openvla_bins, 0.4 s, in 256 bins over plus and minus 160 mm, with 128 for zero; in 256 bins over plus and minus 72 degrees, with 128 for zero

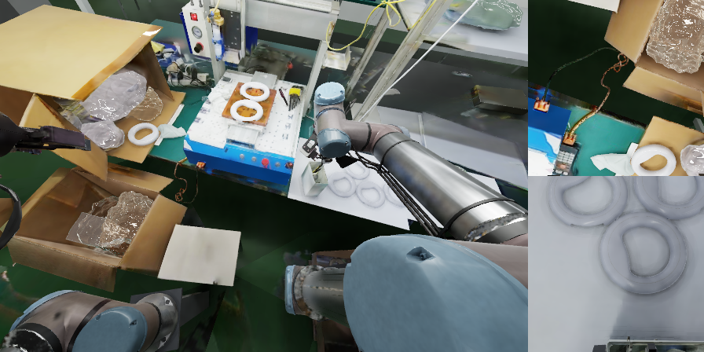R 241 -71 744, 22 47 85, 6 87 -50, 29. L -421 -61 386, -12 1 99, -99 8 -12, 88. Camera 760, 8 -50 -87

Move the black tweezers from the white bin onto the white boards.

130 130 132 128 129 127 86 128 128 128 128 128 128 255
